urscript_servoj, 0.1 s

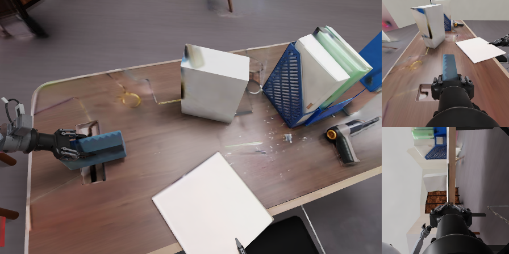R joints 52 -68 -147 98 96 -10 -64, 157 -252 3, 95 31 0, 0 0 -100, 5. L joints -19 -12 63 -94 -49 11 55, 464 244 126, 18 -69 -70, -97 -26 1, 55. Camera 152 3 853, 47 -12 -87, -6 -99 11
servoj([0.9069, -1.1804, -2.5641, 1.7058, 1.6730, -0.1810, -1.1235]) # right
rq_move(240) # right
servoj([-0.3291, -0.2108, 1.1079, -1.6443, -0.8522, 0.1982, 0.9673]) # left
rq_move(99) # left

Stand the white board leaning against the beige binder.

servoj([0.9028, -1.1784, -2.5582, 1.7128, 1.6734, -0.1824, -1.1219]) # right
rq_move(255) # right
rq_move(215) # left
